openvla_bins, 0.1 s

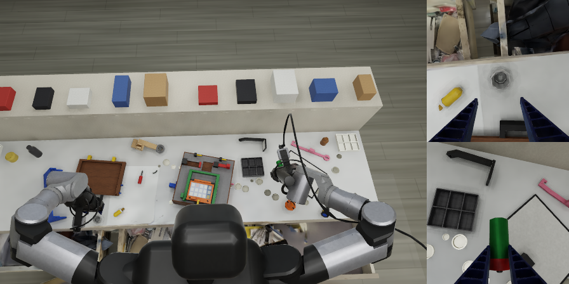R 294 114 1260, -3 -15 99, 97 -24 -1, 24. L -512 306 1257, -1 64 77, -100 -2 0, 55. Camera 1341, 1 -42 -91

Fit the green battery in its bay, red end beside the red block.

116 127 129 126 124 120 0 128 128 128 128 128 128 138
